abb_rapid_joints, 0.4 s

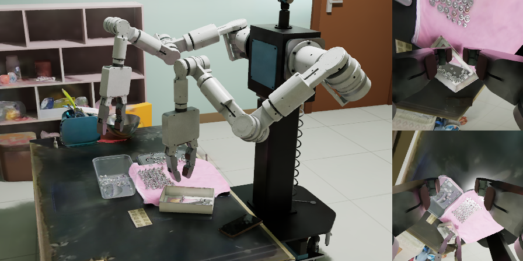R joints -18 85 68 -52 26 109 65, 692 -240 195, 18 5 -98, -77 -62 -17, 101. L joints -133 -109 145 -84 -30 121 0, 471 85 76, 1 0 -100, -95 -32 -1, 39. Camera 986 1676 887, -32 -88 -34, -94 34 0
T_ROB_R: MoveAbsJ [-17.6,84.6,68.2,-52.2,26.3,109.3,65.4], vmax, fine, tool0;
T_ROB_R: g_MoveTo 101.0;
T_ROB_L: MoveAbsJ [-133.1,-108.8,145.2,-84.1,-29.7,120.5,0.2], vmax, fine, tool0;
T_ROB_L: g_MoveTo 38.7;

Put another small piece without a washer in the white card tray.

T_ROB_L: MoveAbsJ [-134.6,-113.9,148.0,-78.4,-29.9,117.9,-23.0], vmax, fine, tool0;
T_ROB_L: g_MoveTo 38.2;
